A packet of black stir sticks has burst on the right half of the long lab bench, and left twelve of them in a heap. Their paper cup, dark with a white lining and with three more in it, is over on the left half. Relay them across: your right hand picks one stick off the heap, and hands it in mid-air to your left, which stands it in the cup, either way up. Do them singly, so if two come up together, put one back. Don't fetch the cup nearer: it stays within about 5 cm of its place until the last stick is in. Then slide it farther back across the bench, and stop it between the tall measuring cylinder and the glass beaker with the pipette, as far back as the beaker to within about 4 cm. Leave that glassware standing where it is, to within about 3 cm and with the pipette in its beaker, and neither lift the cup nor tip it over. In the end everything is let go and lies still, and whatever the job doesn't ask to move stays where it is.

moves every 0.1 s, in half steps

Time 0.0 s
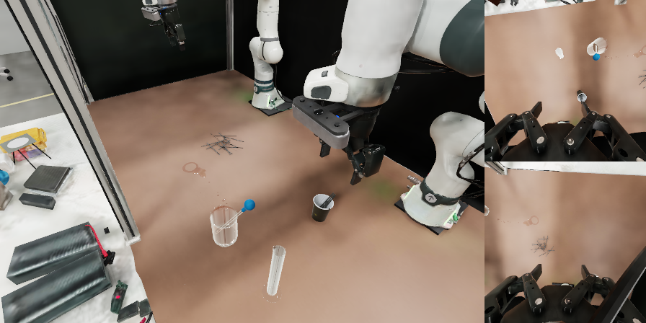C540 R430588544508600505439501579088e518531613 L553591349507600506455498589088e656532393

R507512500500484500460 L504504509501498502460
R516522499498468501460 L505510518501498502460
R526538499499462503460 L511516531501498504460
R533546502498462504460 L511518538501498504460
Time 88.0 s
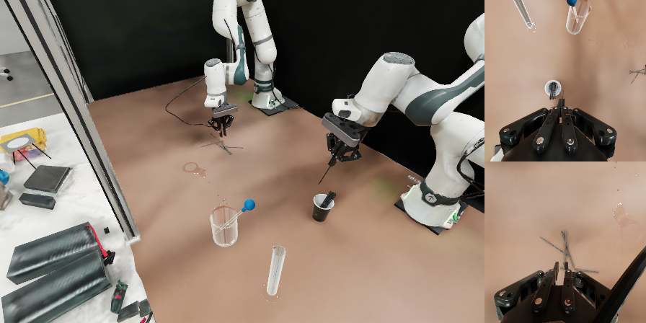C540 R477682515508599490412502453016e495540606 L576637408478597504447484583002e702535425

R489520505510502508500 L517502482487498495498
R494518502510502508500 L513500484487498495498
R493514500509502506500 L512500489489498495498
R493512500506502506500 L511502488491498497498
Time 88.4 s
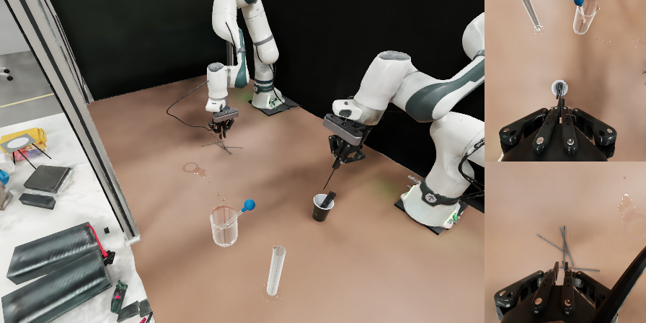C540 R476686516503600497411501454016e495542602 L579638404482598495445494584002e703537428

R493514500505502504500 L510500486491498497498
R494516499506502506500 L511500488491498497498
R496510498505502504500 L509500492
R496502498 L505500497
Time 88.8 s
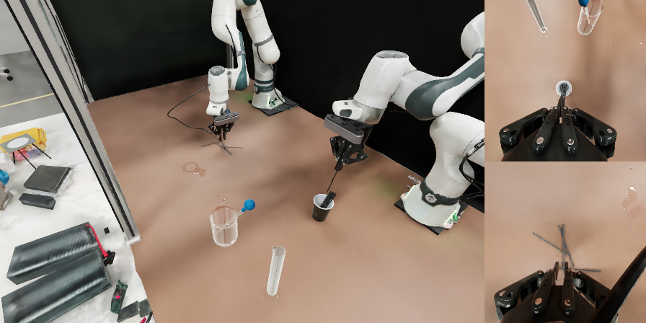C540 R476689516500600500411500455016e494543599 L580638403483598490445499583002e704537430

R494498499
hold
hold
hold
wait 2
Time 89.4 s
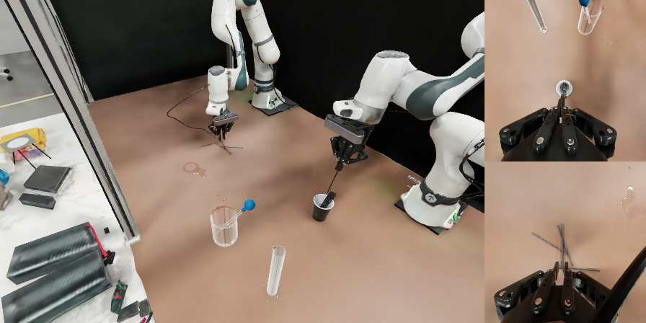C540 R475689516500600500410500455016e494543599 L580638403484598490444499583002e703537430

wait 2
R500514500 L493526500
R500528500 L487550499496500498498
R502530499 L483572497
R501520497 L483570492
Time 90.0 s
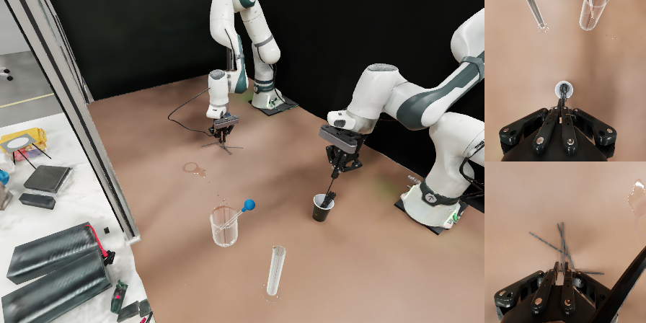C540 R475693516500600500410500455016e492545598 L579646402485598489444501583002e697535429

R498508497 L486560490
R501506497500498500495 L487562492
R501508497500498500495 L484566494
R499506498 L488550496
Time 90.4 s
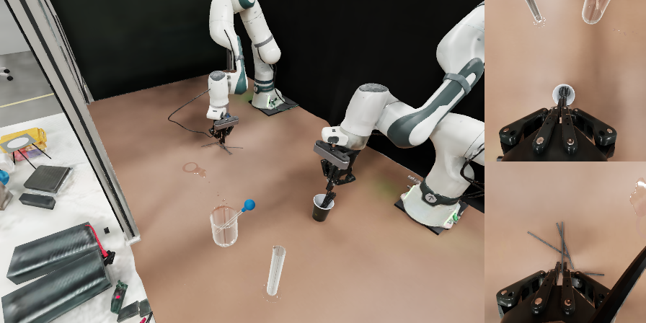C540 R475694516500600501411500455011e491546597 L576661400485598489444501583002e684531424

R501506497 L491534497
R502506499 L493524497
R502506499 L494522499
R499504498 L494516499
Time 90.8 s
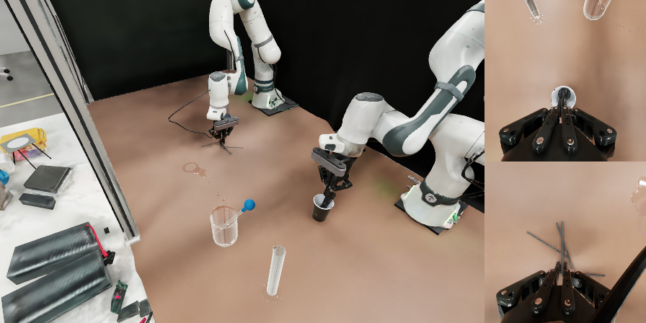C540 R475695516500600501411500455011e491546597 L576666400485598489444501583002e678530421

L496502501500500500514
R501502497 L498500504500500500511
R502502499499500498489 L499488503500500500509
R502502499499500498489 L497476502
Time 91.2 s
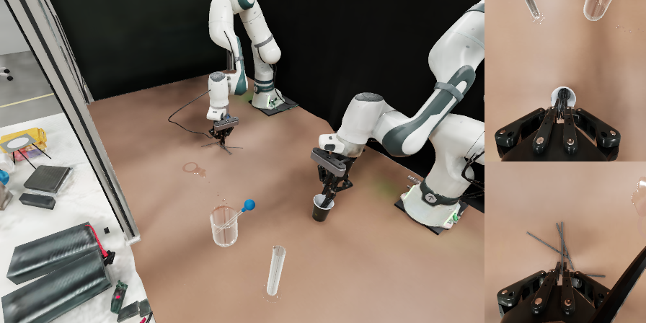C540 R475695516500600500411500455009e490547596 L575666400485598489444501583013e677530421

R500490500500500500491 L491458511507502503500
R502478499 L486452519515502504500
R507458496495500496500 L479448529523504509517
R513446494489498491500 L471448536526504509517
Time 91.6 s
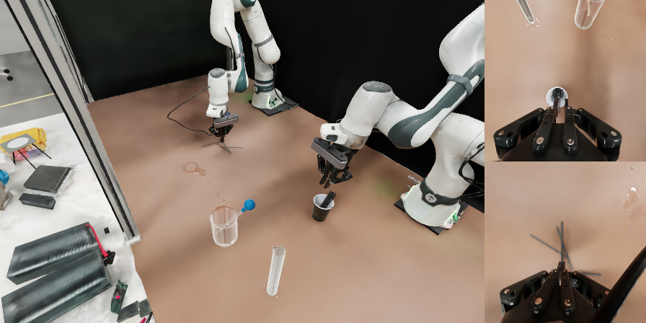C540 R475690514501600498411500454002e493544599 L571655404480598499445489583021e685531421

R528438484485496488498 L462448550527504511514
R541436472482496488498 L455448555526504509500
R552444460486496490498 L454460553523504509500
R549456465489498491498 L459472547520502508500
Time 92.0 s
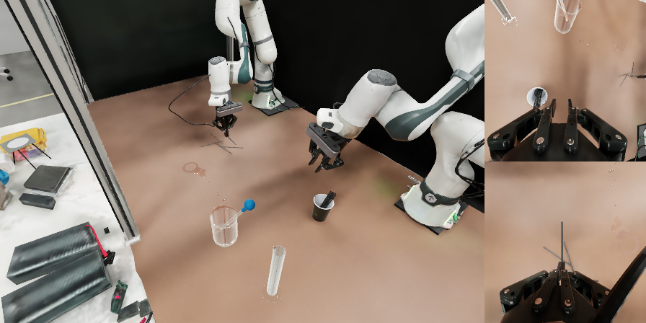C540 R482679508508599487412501452002e497540605 L564645413474595515448473581030e686530417

R546466464490498492498 L462480540517502508500
R545468460490498492498 L461480543517502508500
R547470459490498492498 L458480545517502508500
R548470457490498492498 L460484544517504508500
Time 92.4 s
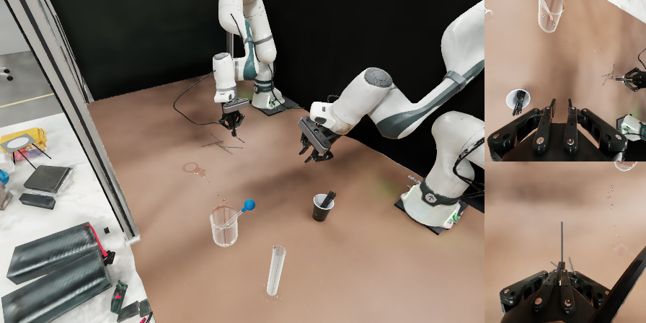C540 R492672500513597480413502451002e499539605 L556641422469591526450461577030e682529414

R546474457487498492498 L460486544517504508500
R547478456487498492498 L461488546517502508500
R547478456490498492498 L458492545517502508500
R547478456490498492498 L461496543517502508500
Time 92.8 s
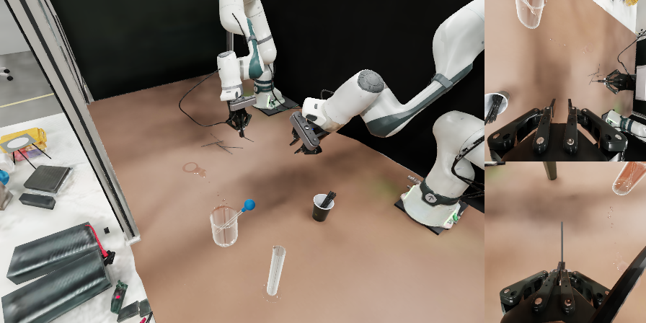C540 R503666489519594472414502449002e497540604 L547638432464585539455448572030e675529411

R550478452488498493498 L464496539517502508500
R546482454488498493498 L466498535517502508500
R543484454487498492498 L467500537520502508500
R539482454487498492498 L469504533521502510500
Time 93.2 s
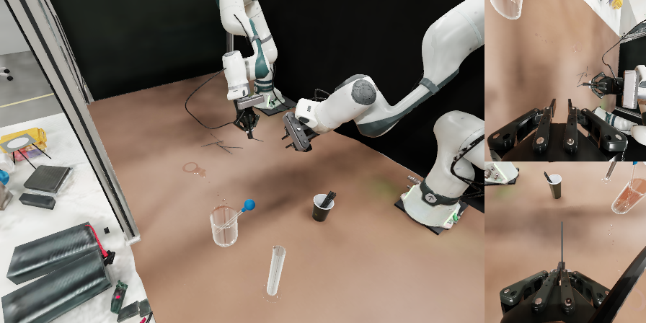C540 R511662480523591465415501448002e496542601 L542637439461578549458438566030e669529409

R529490468490498492498 L478506525514502507500
R522492475491498494498 L483504521514502507500
R519490475488498493498 L482504520517502508500
R520492477488498493498 L482506517517502508500
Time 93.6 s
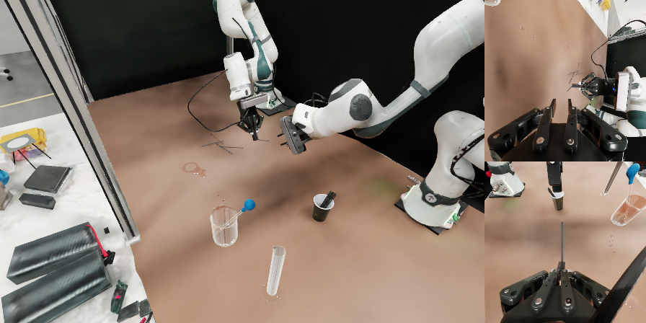C540 R517660473528586457416501446002e491545599 L538638444457568560463427557030e664530407

R518494483491498494498 L486510515514502507500
R513494487491498494498 L488504515514502507500
R513494487491498494498 L492506510514502507500
R508496490492498496498 L492508506511502505500
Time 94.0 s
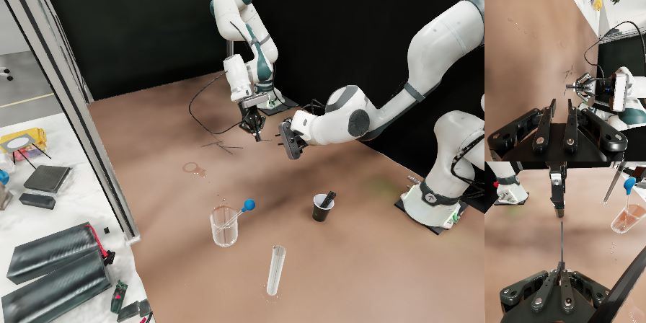C540 R520658470532582452416501445002e487548599 L536639447455560567467420550030e660531406

R507496493493500497498 L490506507
R509494492493500497498 L491508508
R510496490493498497498 L492508510
R506498494 L494508506
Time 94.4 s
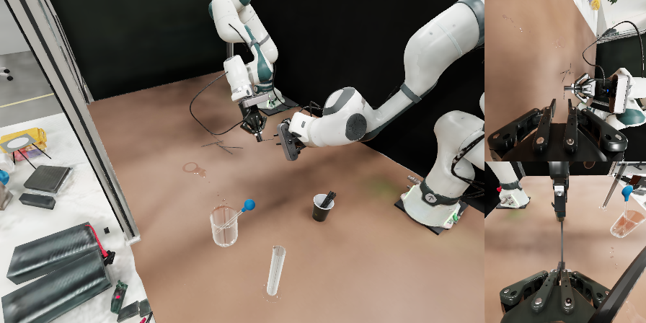C540 R521658468534579449417500445002e486549598 L535640448455558568468419549030e658531406

L497504502
hold
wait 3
L487510513500500500492
L476518526500500500492
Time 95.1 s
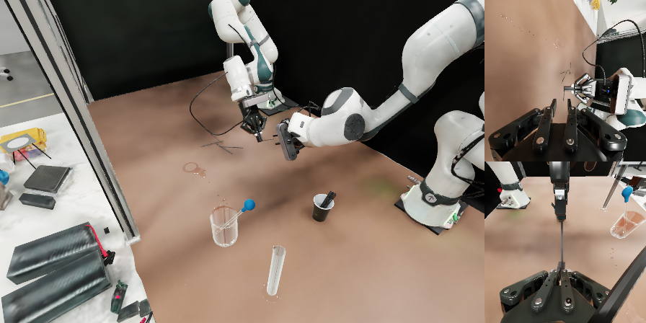C540 R521657468534579449417500445002e485550598 L534640449455558568468419549028e657531406

L474522530500500500485
L480520523500498500492
L491510511501498502488
L496504508501500502495
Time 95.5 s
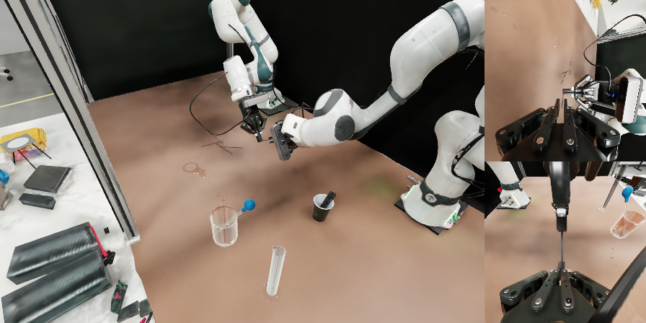C540 R521657468534579449417500445002e485550598 L530644454455558568468419548012e650533405

L498502501500500500488
L498500501500500500493
R500500500500500500514 L500502500500500500495
R500500500500500500514
